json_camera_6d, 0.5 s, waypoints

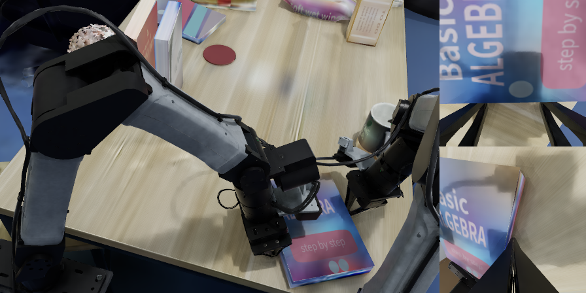R 250 124 824, -40 67 63, 82 -3 57, 0. L 88 158 782, 22 60 77, 21 74 -64, 80. Camera 696, 8 -66 -75
{"right": {"position": [0.250, 0.124, 0.824], "rotation": [-0.399, -0.746, 0.533, 0.823, -0.035, 0.567], "gripper": 0.000}, "left": {"position": [0.088, 0.158, 0.782], "rotation": [0.953, -0.301, -0.041, 0.207, 0.742, -0.638], "gripper": 0.080}}

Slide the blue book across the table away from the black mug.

{"right": {"position": [0.158, 0.115, 0.815], "rotation": [-0.386, -0.707, 0.593, 0.796, 0.069, 0.601], "gripper": 0.000}, "left": {"position": [0.046, 0.157, 0.757], "rotation": [0.829, -0.554, 0.080, 0.502, 0.672, -0.544], "gripper": 0.078}}
